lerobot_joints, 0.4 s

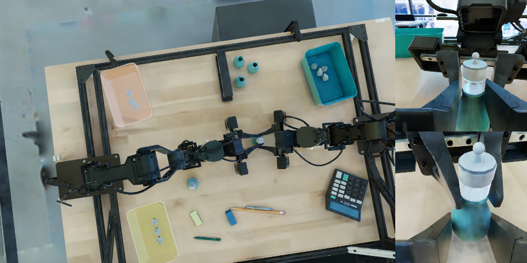R joints -3 111 21 63 1 0, 33 -76 24, 9 87 -48, 100 -10 1, 31. L joints 5 134 49 79 0 2, 34 -65 57, 6 -99 -11, -100 -6 -2, 21. Camera 34 131 1009, 6 -1 -100, -15 -99 0
{"right_j1.pos": -3.1, "right_j2.pos": 111.1, "right_j3.pos": 20.6, "right_j4.pos": 62.7, "right_j5.pos": 0.9, "right_j6.pos": -0.1, "right_grip.pos": 38, "left_j1.pos": 5.0, "left_j2.pos": 133.9, "left_j3.pos": 49.1, "left_j4.pos": 78.8, "left_j5.pos": 0.4, "left_j6.pos": 1.6, "left_grip.pos": 27}

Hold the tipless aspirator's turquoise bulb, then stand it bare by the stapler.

{"right_j1.pos": -3.1, "right_j2.pos": 110.9, "right_j3.pos": 20.5, "right_j4.pos": 62.7, "right_j5.pos": 1.0, "right_j6.pos": -0.1, "right_grip.pos": 19, "left_j1.pos": 4.8, "left_j2.pos": 133.3, "left_j3.pos": 49.2, "left_j4.pos": 78.3, "left_j5.pos": 0.3, "left_j6.pos": 1.8, "left_grip.pos": 46}
